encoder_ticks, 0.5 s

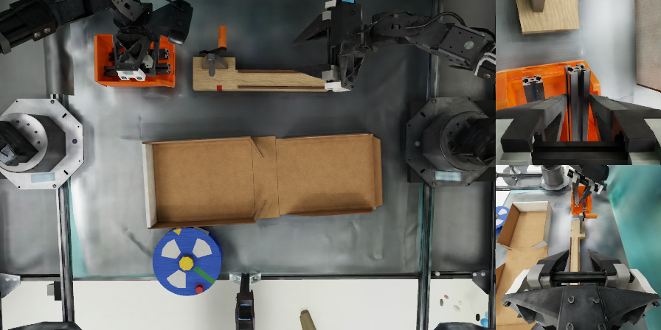R joints -39 -10 42 68 33 -91, 161 -105 168, 0 78 -62, 100 0 0, 44. L joints 43 6 26 -21 70 56, 160 196 93, -37 -11 -92, -93 10 36, 21. Camera -22 5 864, -3 -1 -100, 0 -100 1
1601,1933,2526,2818,2422,1014,44,2537,2114,2343,1812,2849,2686,21

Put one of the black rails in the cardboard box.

1601,1933,2526,2818,2422,1014,45,2544,2060,2277,1820,2944,2646,0
